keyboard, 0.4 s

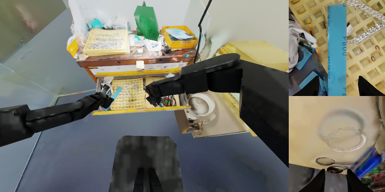R 90 548 257, 25 94 -21, 83 -10 55, 27. L -245 498 285, 19 76 62, 88 16 -46, 48. Base. Camera 568, 0 85 52, 100 0 0

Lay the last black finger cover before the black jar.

R> d1 f2 w1 L> z2
